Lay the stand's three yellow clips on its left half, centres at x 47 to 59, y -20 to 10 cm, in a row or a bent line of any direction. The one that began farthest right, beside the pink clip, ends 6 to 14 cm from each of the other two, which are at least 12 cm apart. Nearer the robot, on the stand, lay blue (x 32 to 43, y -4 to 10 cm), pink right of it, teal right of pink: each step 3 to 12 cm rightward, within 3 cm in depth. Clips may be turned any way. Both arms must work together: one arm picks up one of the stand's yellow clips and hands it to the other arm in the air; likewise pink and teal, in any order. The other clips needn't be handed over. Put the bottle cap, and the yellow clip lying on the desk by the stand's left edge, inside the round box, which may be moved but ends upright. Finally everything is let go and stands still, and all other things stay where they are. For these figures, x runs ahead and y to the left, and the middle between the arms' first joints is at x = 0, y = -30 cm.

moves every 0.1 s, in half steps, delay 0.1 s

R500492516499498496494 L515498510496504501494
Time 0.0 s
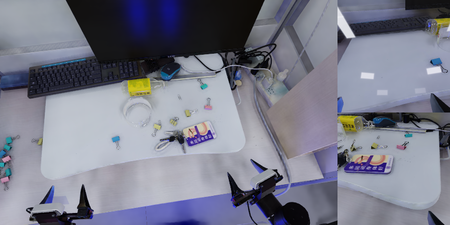C566 R553674286454524585588503547088 L423667269496517598600495505088

R497486530495496491494 L529496521491508503494
R496464550500492488488 L547482536489512506488
R496452564502488484488 L554474545489512506488
R497458556504490486488 L545476539491510505488
R497464556502488484488 L545478539491510505488
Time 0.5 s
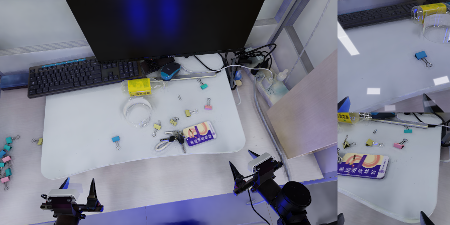C566 R553670296453535581586498551069 L434668276504531595600499496070

R500470563499488482488 L554482543489512506488
R503470571497488479488 L563482548487514506488
R503480547498490486488 L541484533491508503488
R505488545496490485488 L540486532491510503488
R508492556495490483488 L551492538487512504488
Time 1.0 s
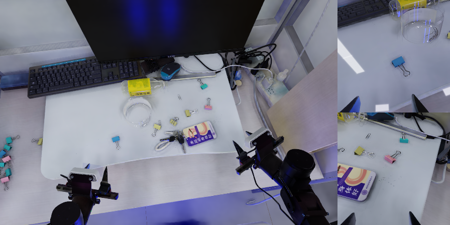C566 R554666309452544576581491557049 L444666284511541591599503487050

R510488568495488481488 L564494544483516505488
R507492544496490487489 L544496529487512504491
R510496542494490487493 L544496529487512504495
R512498554493490483500 L553500537483514505500
R516498567493488481500 L566500543481518507500
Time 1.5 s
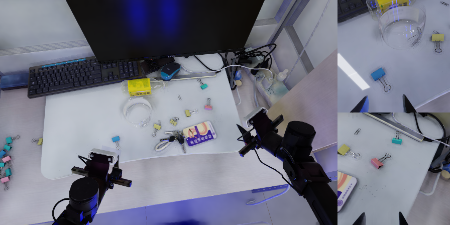C566 R557665324453555569575484564031 L457666295517554583597505476034

R512502542494492485500 L544500527487512504500
R514508541494490485500 L545502525487512504500
R518512551493490483500 L551502534483514505500
R524516564491488478500 L564502542479518507500
R516512539494492485500 L543502525485514506500
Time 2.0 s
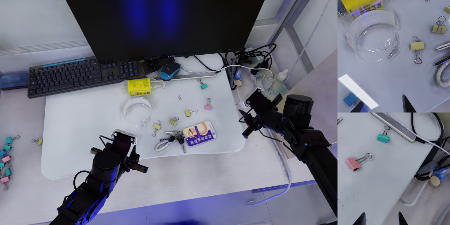C566 R560667338455565562567478571031 L469667304523565572594505466034

R519520535494492485500 L543504523485514506500
R524526544493490481500 L554504533483516507500
R530534555492488476500 L567504541481518507500
R519524533492492485500 L543506521485514504500
R520530527492492485500 L541506521485514504500
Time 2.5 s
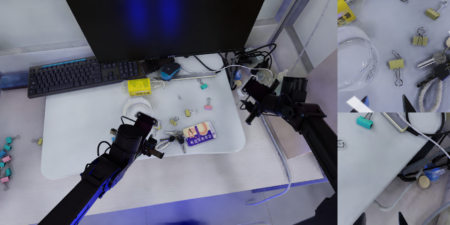C566 R565674349460574555558474577031 L481668312527575561589504455034

R523538534493490483500 L552504530481514505500
R527546537491490480500 L559506535481516507500
R521532521494492487500 L540508516485514506500
R516522517496494489500 L530508513487512504500
R516518517496494489500 L530504515487510504500
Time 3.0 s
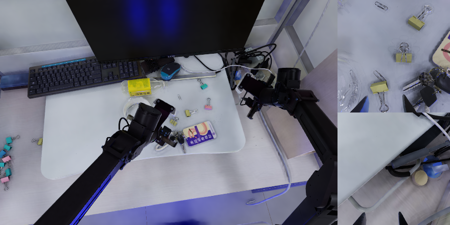C566 R569682356465580548550473582031 L491670320528582549585502447034

R514522514496496489500 L530504513489510504500
R513518510495496491500 L523504506490508502500
R511512510497496493500 L519502505492508501500
R509508505 L514500504494506501500
R508506503 L512500502496504501500
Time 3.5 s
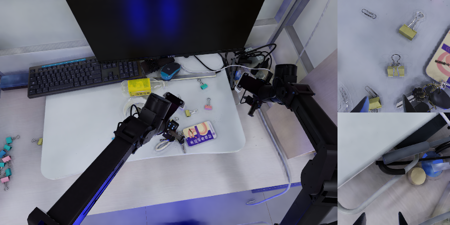C566 R571686359468583545546472584031 L496671323529585543582501443034

R507506505499498496500 L514498502496504501500
R507508507 L516498504494506501500
R507508505497498495500 L514500502494506501500
R506504503 L510500500496504501500
R506500501 L507498497
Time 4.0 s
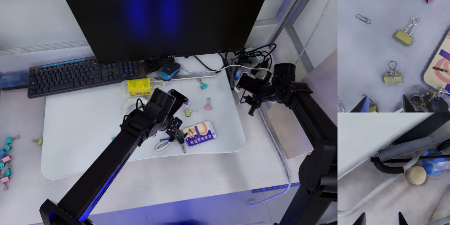C566 R572689360470585543544472585031 L499672325529587539581500441034

R504498499 L505496497
R502496498 L503496496
R502496498 L501496496
R502496498 L501498496
R502496498 L500496498
R502498498 L500496498
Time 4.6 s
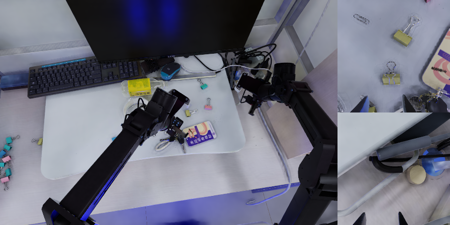C566 R572689361470585543544472586031 L499672325528588539581500441034

L500496498
L502496498
L502496498
L502498498
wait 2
L509512505498502498500
L516528513498504498500
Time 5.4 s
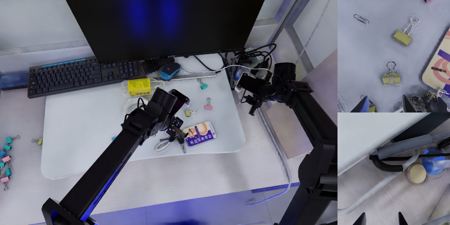C566 R573689360470585543544472586031 L499672325529588539581500441034

L520536517
L519534519
L520524517
L516522517
L511512510502502498494
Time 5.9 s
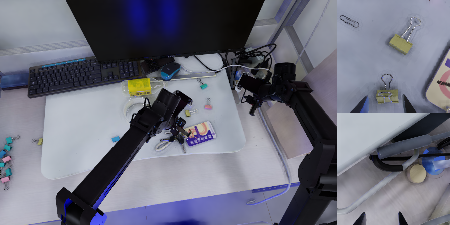C566 R573689360470585543544472586031 L503681328529588537580499440034

L505502505502502498494
L504494503502502498488
L504496503502500498488
L504496503502500498488
L502496502502500498489
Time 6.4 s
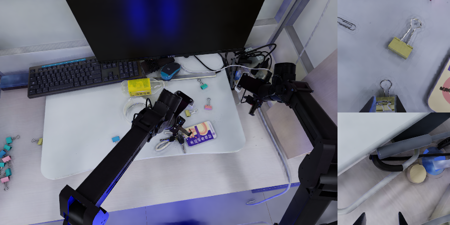C566 R573689360470585543544472586031 L503682329530588538579499439016

L502496500500500500491
L502496498500500500493
L500498498500500500494
L500500498500500500495
L500500500500500500504
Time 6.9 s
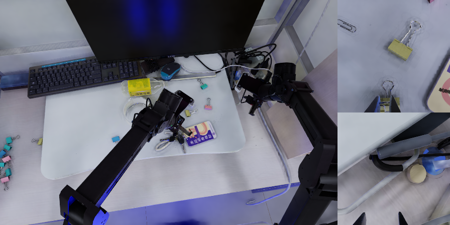C566 R573689360470585543544472586031 L503682329530588538579499439011

hold
hold
L498480500
L496462497
L493446493
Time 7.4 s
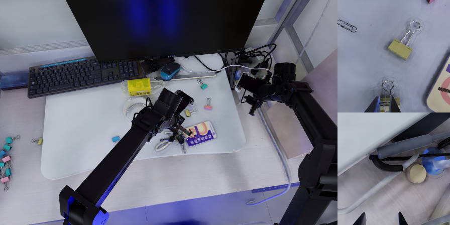C566 R573689360470585543544472586031 L503679329530587538579499439011

L490436488
L491454491
L493478493
L497494495
L498494498
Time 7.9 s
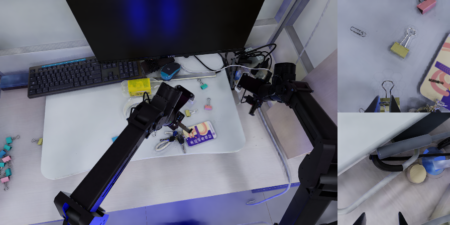C566 R573689360470585543544472586031 L502672328530588537579499439011

L498492500
L498494500
L498494500
L498494500
L500494500
L500494500
L500494498
L500494500
L498494500
R498518500496498497500 L484492487
R496536499490496496500 L469490477500498500500
R493548503484496498500 L452482468502496498500
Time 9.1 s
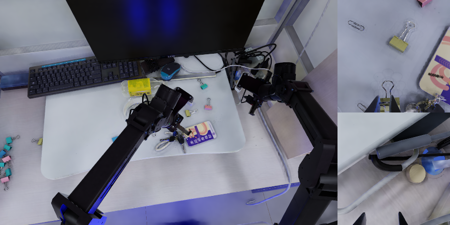C566 R573690361471586542543473586031 L500672325529589536579499439011

R493552505480498497500 L443482465505494497500
R495542505484500498500 L450484468503496496500
R498526514486504498500 L450486472502496498500
R499514522488510498500 L442490469
R500510526488514496500 L434490468502496498500
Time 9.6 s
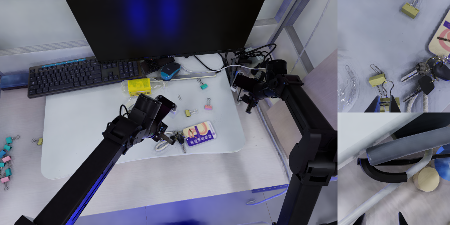C566 R572697365473590534543480588031 L486670316527589537582499442011

R500512516490512498500 L456488481
R500512512492514501508 L455492489502496498500
R500510514493520503508 L441498491
R503508519495524503505 L425498490500496500500
R502508512498518502500 L446496496
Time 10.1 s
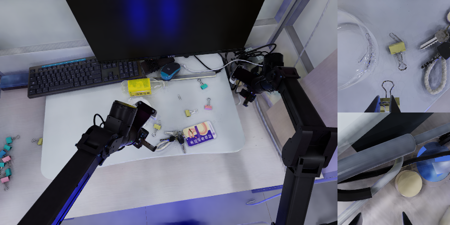C566 R573697370477591533554484583038 L471668312526589538584499446011

R502510514498520502500 L452498507502498498500
R501508520497524504500 L445502514500498498500
R502508525499526506500 L428504521500494500500
R500508516497518504500 L449502514
R496510514497516508500 L463506529
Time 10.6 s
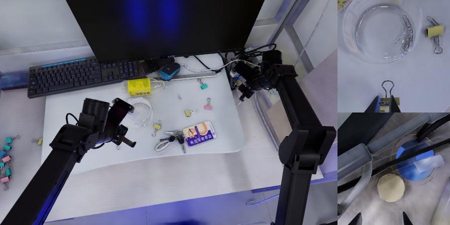C566 R574697374480591536565485574039 L458669315524588540586500450011

R496512516496518514500 L467510545498500500500
R493514517495518517500 L456516560498496500500
R496512512496514514500 L470512540
R499514508496512510500 L479514541498498500500
R498516510496510510500 L482518554498498500500
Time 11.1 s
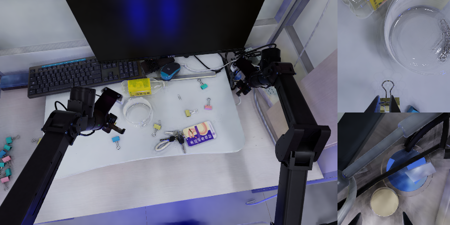C566 R572697377477590537575492566039 L449671326522589541588500452011

R498518512497508508500 L481522556496498497500
R498524510497506504500 L487536534
R496530512 L501546518
R496526510498502502494 L508544513
R495522503498502502494 L509536509
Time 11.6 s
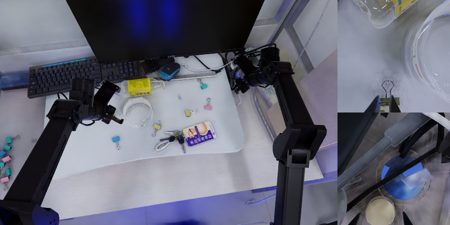C566 R572700380475589538577495563036 L446679334522590539588499453011

R494514497498500502495 L507518507502500498514
R496510497 L505508505502500498514
R498508498 L504504503500500500510
R498506500
R498506500 L502502500
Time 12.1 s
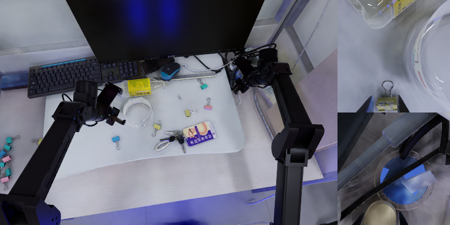C566 R571701380475589537577495563032 L446681335522589540588499453024

R498508498
R498510498
R498508498498500502494 L501486494
R498506500498500502494 L497468491
R498506500498500502488 L501454468502498498519
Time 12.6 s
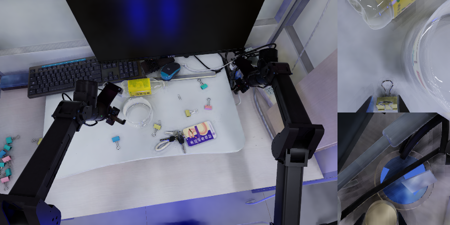C566 R571701380475589537577495563029 L447680335522589539588499453024

R498510498498500502494 L504448446507494497519
R498510498498500502488 L505458452509494497511
R498510498498500502494 L515478454511492496500
R498508498500500502494 L523492445511490496500
R498508498500500500494 L530490436513490496500
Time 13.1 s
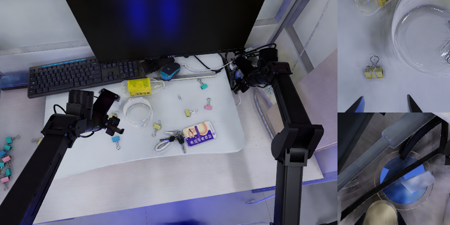C566 R571701380475590537577496563029 L449673321522587544590499456043

R498506500500500500504 L520488463513492496500
R501504494498498498500 L532494475513490496500
R502500488499494494500 L548502475513490496500
R505496483500490490500 L566500466513490494500
R504496486501492492500 L543496482511490496500
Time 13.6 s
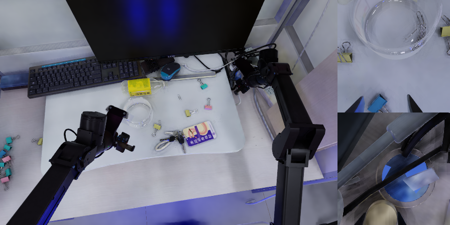C566 R572701378476590536576494565029 L460673311522583552592500461043

R504494488501492492500 L545498497511488496500
R506488489504490490500 L556504503513488496500
R506484485504488486500 L575508499513488494500
R504488490504490490500 L546506503511490496500
R502490488503484492500 L542508517509488495500
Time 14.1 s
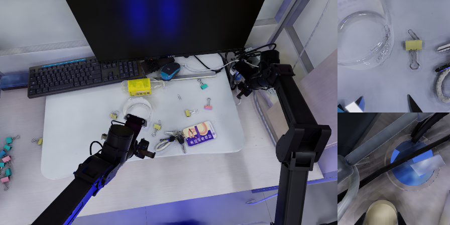C566 R573699375480591535570488570029 L474674309522578559594500465043

R499496478503476492500 L550510528511488496500
R497494479503478494500 L549506524511492496500
R495494479503472496500 L535500522509492495500
R492498470503464496500 L527498524509492497500
R490500458506464499500 L518500517506494499500
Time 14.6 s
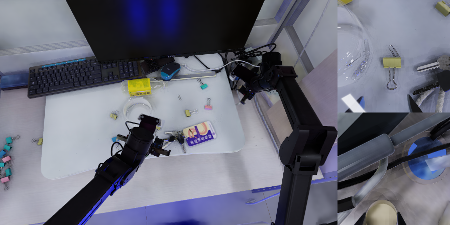C566 R573698369478592532554485583029 L482676313519574564596500471043

R491498454510470502500 L509498507
R493478465517478505500 L499494506
R498466475519486505500 L499494506
R498468490516492504500 L499496506
R498472500512496504500 L499496506
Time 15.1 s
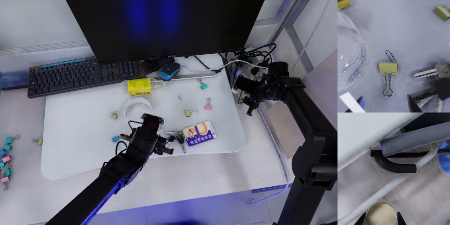C566 R573694360472589536542477588029 L484677314519574564596500471043

R498478500508500503500 L499496506
R500476500508500503500 L499496506
R500478502508502503500 L499496506
R498482502506502503500 L499496506
R498484502 L499496504
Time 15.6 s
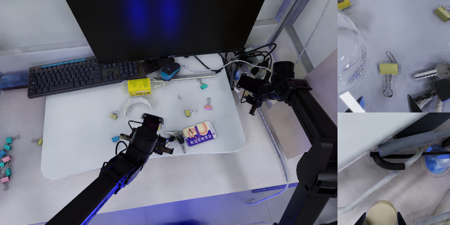C566 R573689360472587541542473587029 L484676314519574565596500472043

R498484502503502505500
R498484500
R498488500
R498496500
hold
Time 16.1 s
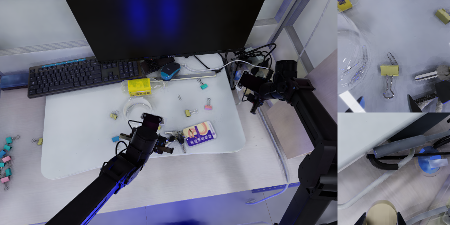C566 R573687361472586542543472586029 L484676314519573565596500472043

R496498499
R496498499
R496498499
hold
hold
hold
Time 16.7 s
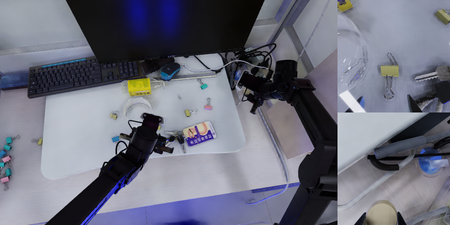C566 R573687361471586542543473586029 L484676314519573565596500472043

L504514515496496501500
L510528530490492500500
L507538531488490502500
L506540527487492504500
L503534523493494503500
L502532516
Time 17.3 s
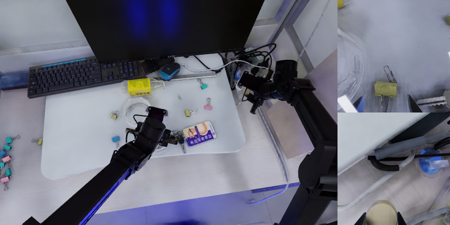C566 R573687361470586542543473586029 L487683322515577562597500477043

L498518510498500502494
L499504506500500500494
L500498500500500500488
L500500498498500500488
L498502498500500500488
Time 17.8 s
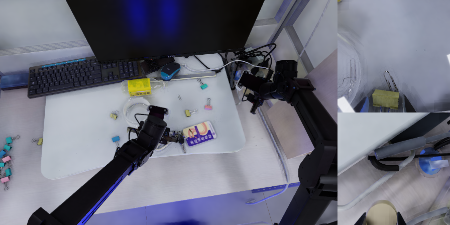C566 R573687361470586542543473586029 L487685323514577562598500478029

L498502498498502500488
L499504496498502500488
L499504496498500502488
L499504496498500502494
L499504496498500502494
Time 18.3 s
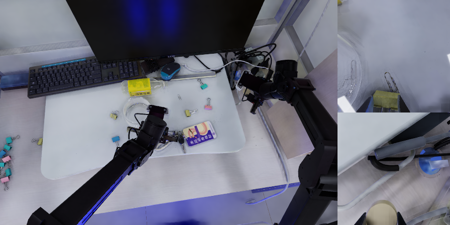C566 R573687361470586542543473586029 L486685323514577562598500478025

L499504496498502502494
L499504496498500502504
L499486492
L500468488
L499448482
L497432477
